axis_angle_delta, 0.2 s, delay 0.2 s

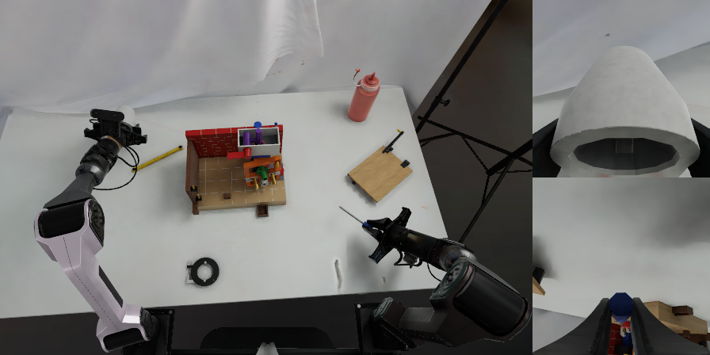R 241 -294 74, 51 50 -70, -76 65 -10, 14. L 563 416 116, 83 10 -55, -3 -98 -22, 77. Camera -7 -10 940, 42 0 -91, -3 -100 -1

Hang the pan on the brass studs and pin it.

right position: 4.2 2.6 2.6; rotation: 0.07 -0.60 0.80 12.4; gripper: 0.0
left position: -2.7 -2.3 0.3; rotation: 0.80 0.51 -0.31 13.3; gripper: 3.7
